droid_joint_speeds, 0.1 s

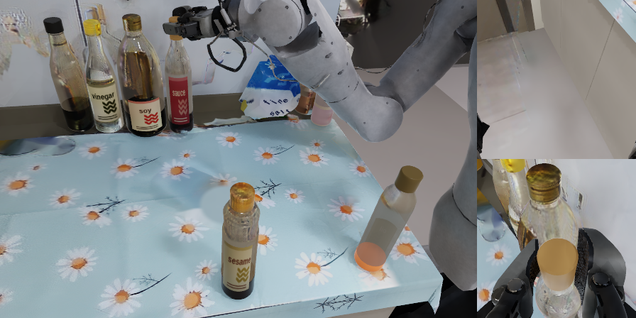R joints -43 -95 86 -99 -126 27 70, 599 -342 261, 76 -59 -28, -61 -79 0, 28. L joints 95 -73 -148 -117 14 -50 -71, 356 451 180, 90 -36 -25, -37 -93 2, 121. Camera 633 402 546, -19 -74 -65, -98 20 6

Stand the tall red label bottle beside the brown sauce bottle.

[0.00, 0.00, 0.01, 0.00, 0.00, 0.00, -0.01, 1.00, 0.00, 0.00, 0.00, 0.00, 0.00, 0.00, 0.00, 0.00]
